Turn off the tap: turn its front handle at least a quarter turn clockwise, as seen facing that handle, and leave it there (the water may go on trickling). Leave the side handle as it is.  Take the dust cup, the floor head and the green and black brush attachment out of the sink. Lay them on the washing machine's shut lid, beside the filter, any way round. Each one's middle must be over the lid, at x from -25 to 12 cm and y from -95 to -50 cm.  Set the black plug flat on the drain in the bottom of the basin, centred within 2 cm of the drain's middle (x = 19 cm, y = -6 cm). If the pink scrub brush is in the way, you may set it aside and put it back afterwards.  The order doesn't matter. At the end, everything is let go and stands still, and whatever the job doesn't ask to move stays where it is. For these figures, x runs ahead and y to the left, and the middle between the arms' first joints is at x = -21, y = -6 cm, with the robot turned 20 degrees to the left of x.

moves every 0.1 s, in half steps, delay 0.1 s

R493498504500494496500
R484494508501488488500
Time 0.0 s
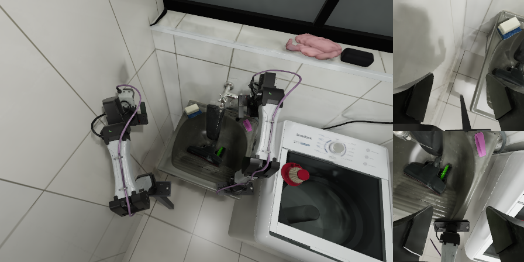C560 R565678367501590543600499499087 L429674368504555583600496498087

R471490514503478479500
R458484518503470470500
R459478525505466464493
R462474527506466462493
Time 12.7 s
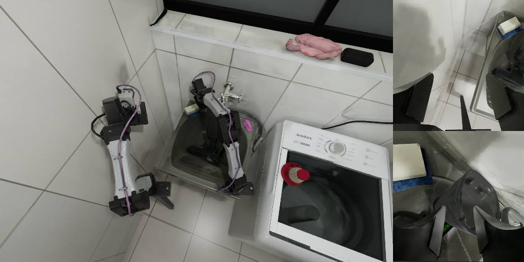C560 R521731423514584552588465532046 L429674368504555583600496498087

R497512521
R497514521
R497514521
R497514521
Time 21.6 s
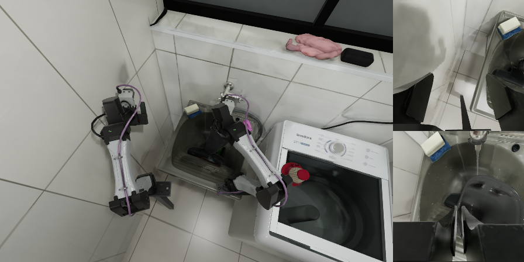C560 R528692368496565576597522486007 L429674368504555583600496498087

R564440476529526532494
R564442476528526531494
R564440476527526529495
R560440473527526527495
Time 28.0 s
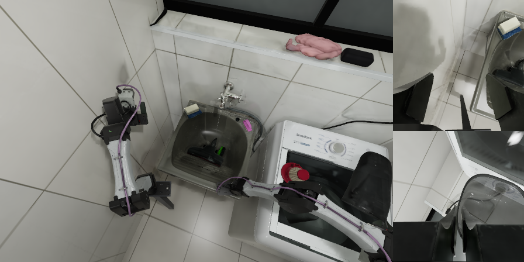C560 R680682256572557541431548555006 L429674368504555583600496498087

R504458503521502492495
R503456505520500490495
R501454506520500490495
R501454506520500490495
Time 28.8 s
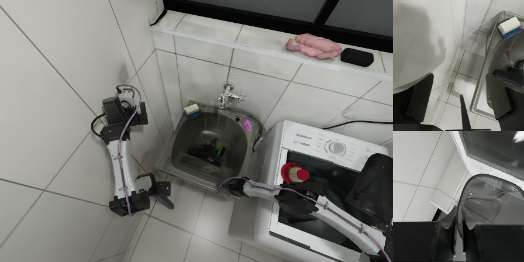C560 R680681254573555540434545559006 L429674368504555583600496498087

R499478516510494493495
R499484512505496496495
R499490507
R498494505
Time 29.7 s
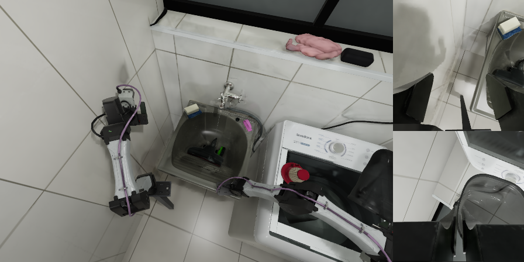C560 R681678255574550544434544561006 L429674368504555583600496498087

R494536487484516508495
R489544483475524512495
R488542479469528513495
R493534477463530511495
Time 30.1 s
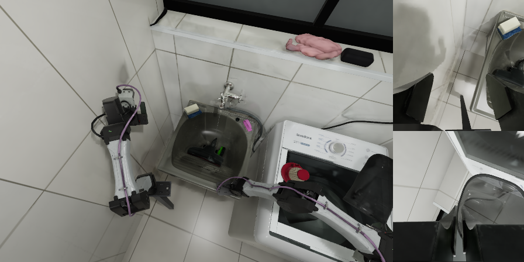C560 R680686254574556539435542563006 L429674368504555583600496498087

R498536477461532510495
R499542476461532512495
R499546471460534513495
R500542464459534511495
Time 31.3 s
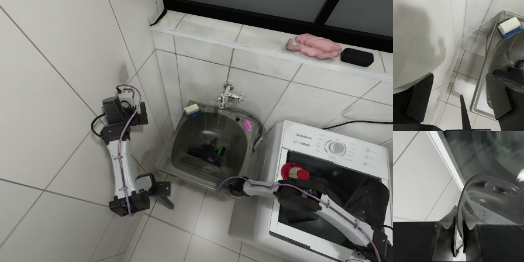C560 R686703243569572508441551563006 L429674368504555583600496498087

R499534489503490514495
R497534490503492514495
R501536488505490515495
R501540488505492515495
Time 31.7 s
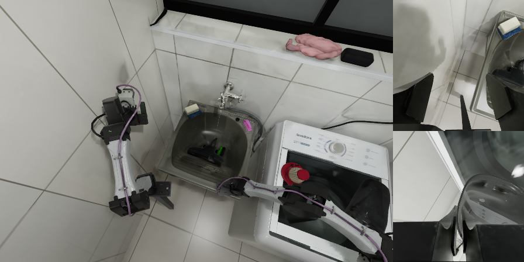C560 R689704241568572513437548561006 L429674368504555583600496498087

R499540489506492517495
R496540493506492517495
R493540495505494515495
R488540497505496515495
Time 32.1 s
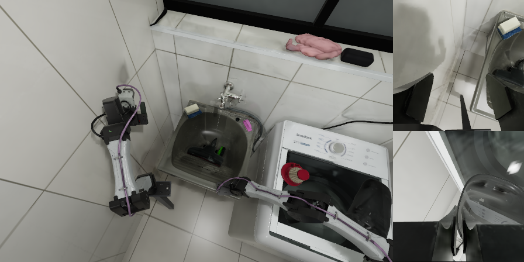C560 R692705240566573517434546560006 L429674368504555583600496498087

R484538499503496514495
R484534499502498513495
R486534498501498511495
R486534498501498511495
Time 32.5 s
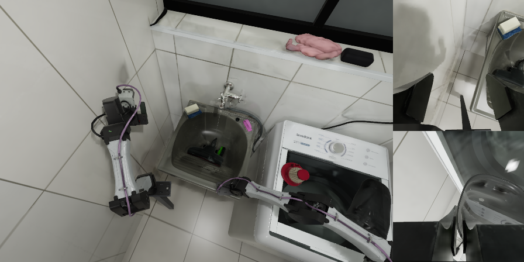C560 R692705240565574519433544560006 L429674368504555583600496498087

R486534498501498511495
R488534497501498511495
R490532498498498510495
R492528497498500510495
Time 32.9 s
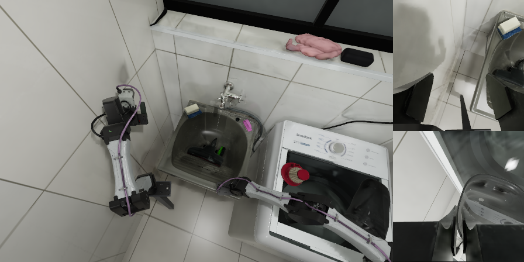C560 R691706239564574520432542560006 L429674368504555583600496498087

R495522498495500509495
R494520496495500507495
R494520496495500507495
R495518494495500507495
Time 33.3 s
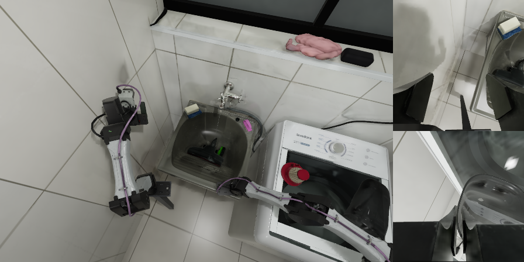C560 R691707239564574521432542560006 L429674368504555583600496498087

R495518494495500507495
R494516496496500506495
R494512496495500504495
R496510497495500504495
R496510497
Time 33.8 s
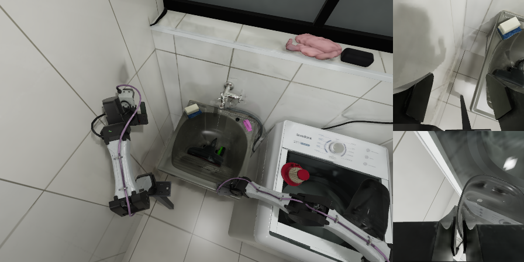C560 R690708239563574521431541560006 L429674368504555583600496498087

R496508497
R499506498
R499506498
R501504497
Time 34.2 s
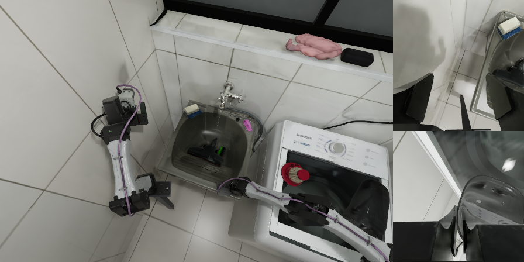C560 R690708239562575521431541559006 L429674368504555583600496498087

R502504499
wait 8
R501502497500502500521
R501502497500502500521
R503498501504502498517
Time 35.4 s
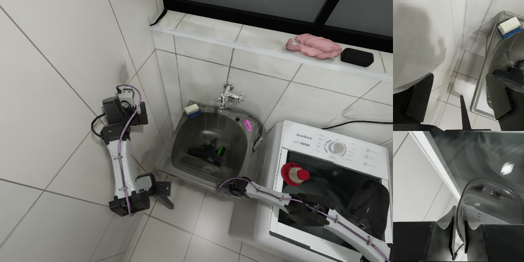C560 R689711238560578517430541558017 L429674368504555583600496498087

R506476513509498491500
R508468516512498488500
R508468516512498488500
R508468516512498488500
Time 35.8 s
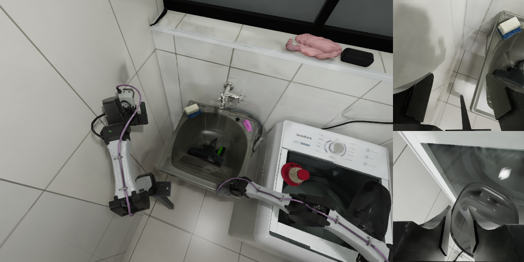C560 R688714237557580515429539559026 L429674368504555583600496498087

R499464507508498489500
R488462497505498488500
R466462481503498492500
R448458472501498493500
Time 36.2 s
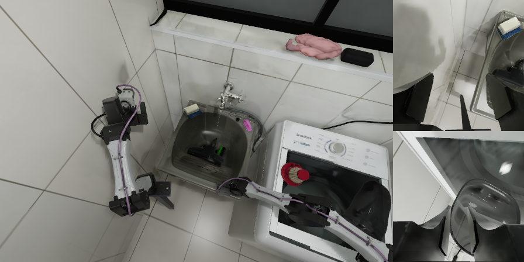C560 R689713238559578520429538560026 L429674368504555583600496498087

R425454474492492493500
R412448485486486494500
R407446505478478491500
R410448517473470491500
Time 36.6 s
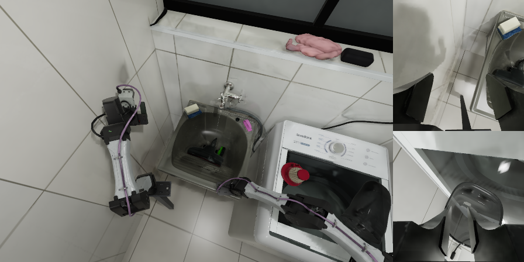C560 R678713235558579521428537558026 L429674368504555583600496498087

R409460527470468493500
R412468525466466494500
R410474526463466498500
R414476520459466498500
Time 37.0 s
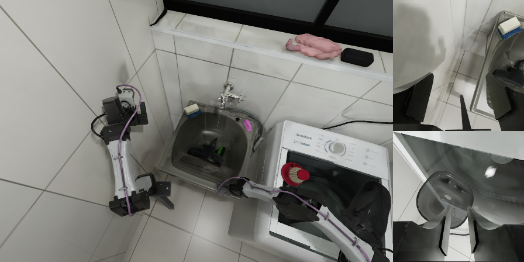C560 R664711242554581522420541544026 L429674368504555583600496498087

R412478521456466501500
R410482522455466504500
R412480525456466506505
R414482529457466508505
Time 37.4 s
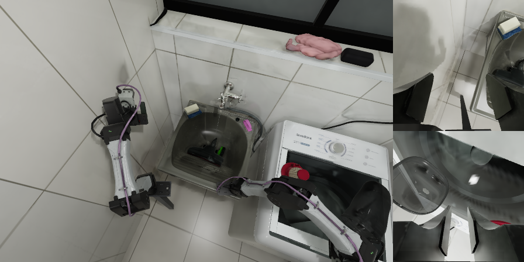C560 R651710249549585519414545523027 L429674368504555583600496498087

R414484533458466509505
R414484538459466511500
R415486546460464513500
R419486553462462514500
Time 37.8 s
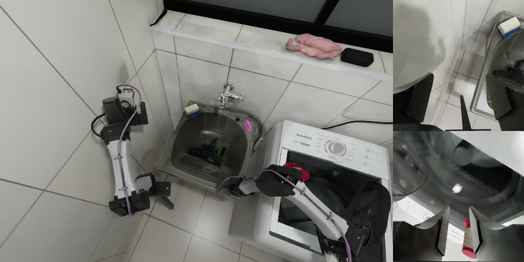C560 R639709255544589511410545501032 L429674368504555583600496498087

R421488556465464515500
R419490557465464515500
R420492559467466514500
R421492561467466514500
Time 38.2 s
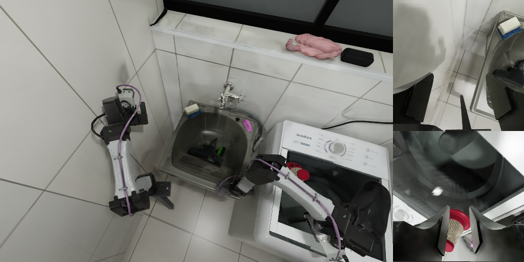C560 R629708266539592505410539478032 L429674368504555583600496498087

R424496559469468513505
R426498558470468512505
R425504557470468512500
R428506557471468510500
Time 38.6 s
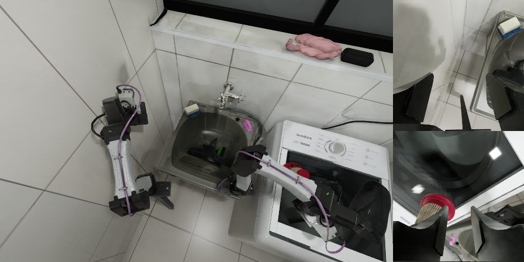C560 R619708279535594500415532458037 L429674368504555583600496498087

R428510557473468509500
R431512556474468506500
R434518552476468505500
R437522553476468505500
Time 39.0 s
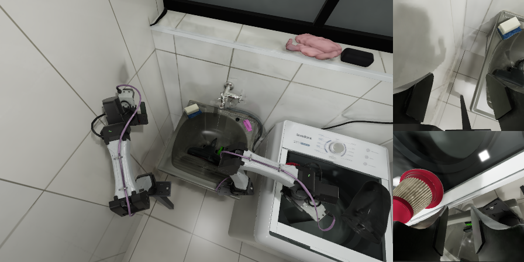C560 R609710291534594498425526439037 L429674368504555583600496498087

R440526551477468502505
R442528550480468501505
R448530548482470500505
R452532548484472499500
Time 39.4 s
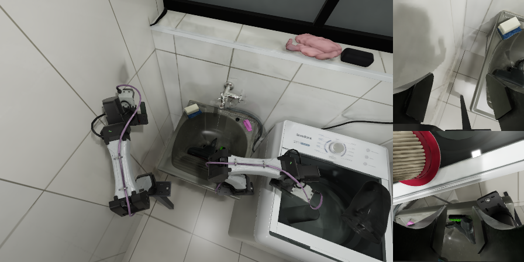C560 R598715305534594500445520419042 L429674368504555583600496498087

R457534550486470498500
R461536548488472497500
R466534548489472496500
R471532550488472495500
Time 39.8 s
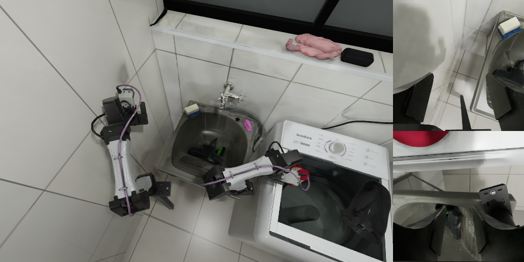C560 R590721315531595504464515408043 L429674368504555583600496498087

R475528554490472494505
R479526557491472491505
R498516537495486489500
R497518539495486489500
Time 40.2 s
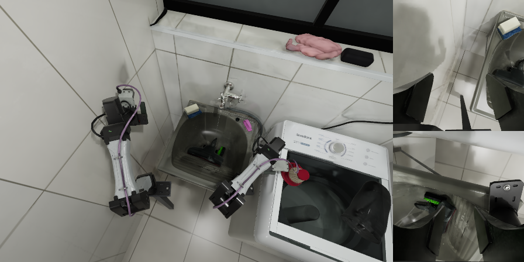C560 R580727325527596507487511401047 L429674368504555583600496498087

R492518546494482487500
R474524561494470487500
R472526565494470487500
R471526563495472485505
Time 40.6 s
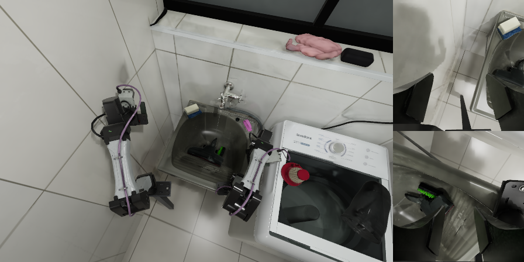C560 R574731333525596508506506400047 L429674368504555583600496498087

R472524565497472484500
R467526565498472483500
R465526566498472483500
R463524565503472483500
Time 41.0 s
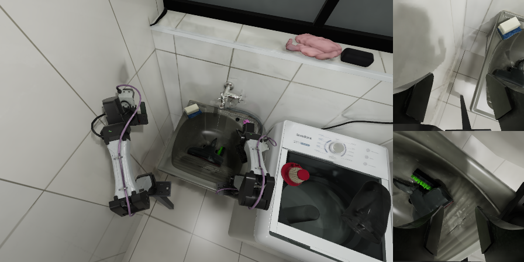C560 R564737341525597506528499404052 L429674368504555583600496498087

R462524568505472482500
R458520569507472483500
R455520573507472483500
R454520578513472485505
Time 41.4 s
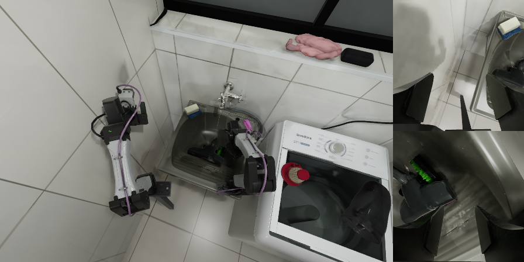C560 R554744347527596507547493412052 L429674368504555583600496498087

R452520579514470487505
R452524579515470486500
R450524580515468486500
R450526580515466486500
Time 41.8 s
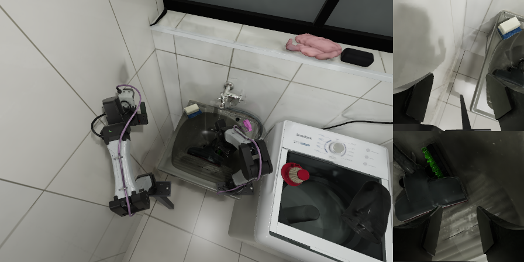C560 R543751354528595512563491423056 L429674368504555583600496498087

R451528582514464489500
R452532584514462489500
R453534585514460489500
R472518569515470490500
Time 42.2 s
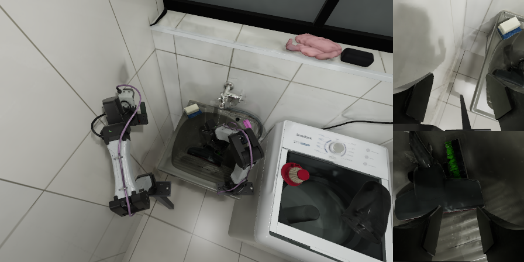C560 R535758361528595517575490434056 L429674368504555583600496498087

R478516569515472490506
R483514566514474489506
R481520565512472488500
R485512552512480488500
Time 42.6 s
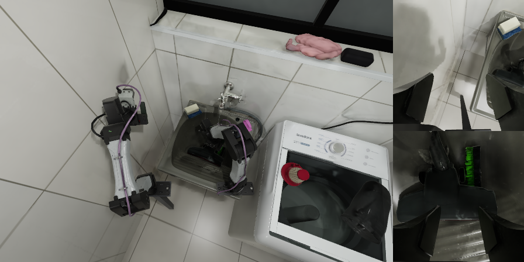C560 R530763367526594523583490445062 L429674368504555583600496498087

R492508548512482488500
R494506547510484488500
R496508546510486488500
R496508542510486488500
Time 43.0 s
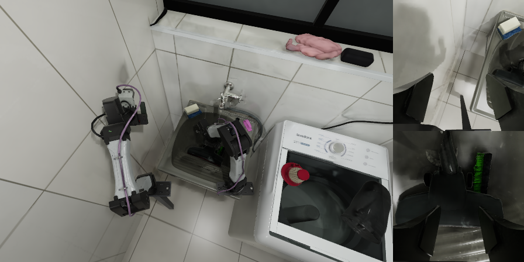C560 R528767370526593525587488453062 L429674368504555583600496498087

R499504538510488488500
R499504538508488489500
R499504538509490491500
R499504538509490491500
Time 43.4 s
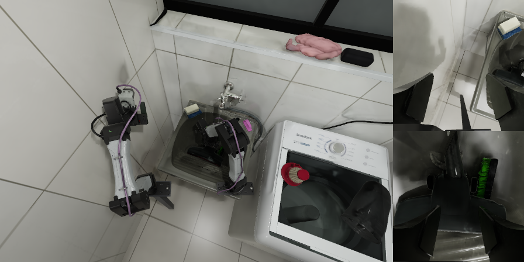C560 R526769372526593526590487458062 L429674368504555583600496498087

R501500533509492491500
R501496530509494491500
R504492527509496491500
R503492525509498491500
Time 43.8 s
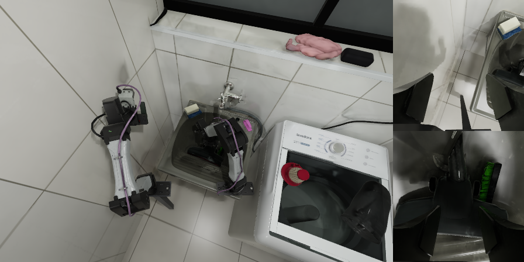C560 R526770373526593527591487460062 L429674368504555583600496498087

R505492524509498491500
R505492524509498491500
R505494520507498492500
R504498513505500496500
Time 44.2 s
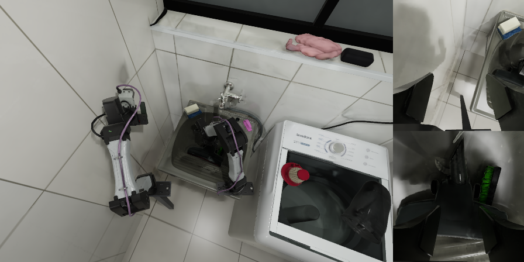C560 R526770375528591530591485461062 L429674368504555583600496498087

R504500507
hold
hold
hold
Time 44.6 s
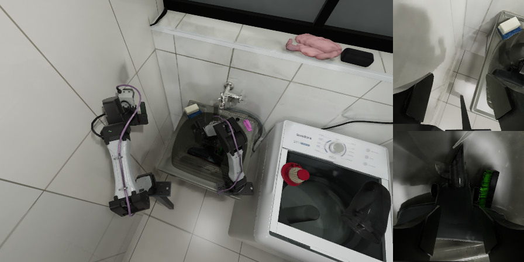C560 R527770376529591531591485461062 L429674368504555583600496498087

hold
R505512506493500504500
R509524514487502506500
R515546526477504511500
R523560529468506516500
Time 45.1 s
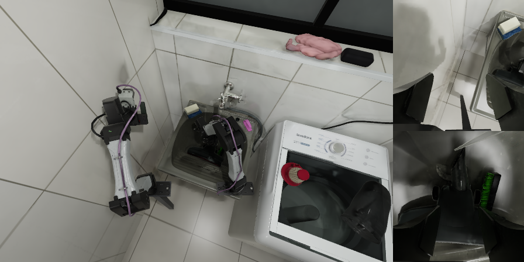C560 R527772379529591529591484461062 L429674368504555583600496498087

R517548516471504514500
R511546495475500512500
R508544480479498508500
R506548481481496507500
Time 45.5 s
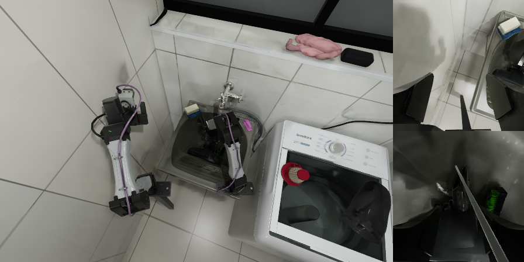C560 R530780385525595520590485460062 L429674368504555583600496498087

R506536484486498507500
R505528493490500507500
R501522502497502508500
R502524504497500508500
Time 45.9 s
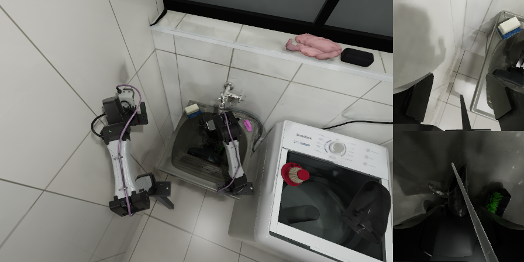C560 R531785383525596516591483461062 L429674368504555583600496498087

R502524499496500506500
R504522498496502506500
R502522499496502506500
R503520501496502506500
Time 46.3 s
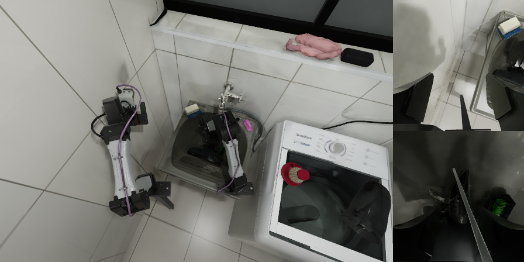C560 R532788384525596516591483462062 L429674368504555583600496498087

R502518499496502506500
R501512497496502506500
R500508496496502506500
R500506496496502506500
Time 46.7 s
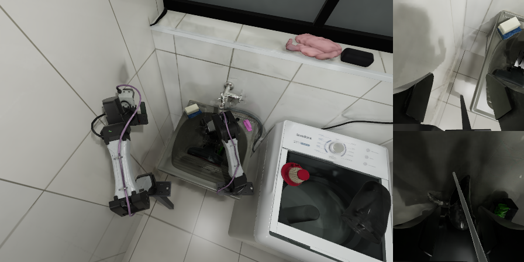C560 R532790385525596516591483461062 L429674368504555583600496498087

R499506494496502506500
R499506494496502506500
R499504494496502506500
R499504494
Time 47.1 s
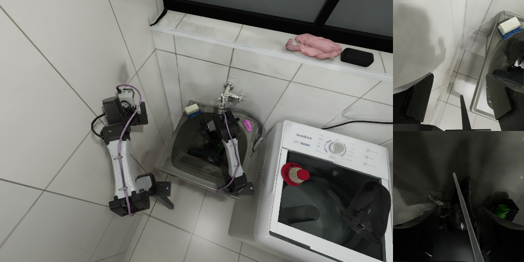C560 R532791385523596516591484461062 L429674368504555583600496498087

R499502494
R499502494
R500502496
R502502495
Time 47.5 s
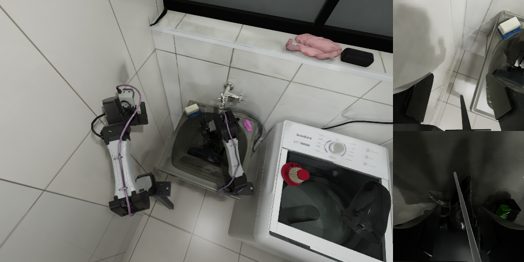C560 R532791385521597515591486461062 L429674368504555583600496498087

R502502495
R503502496
R503502496
R503502496
R502502495
R503500496
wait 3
R502500499499500498460
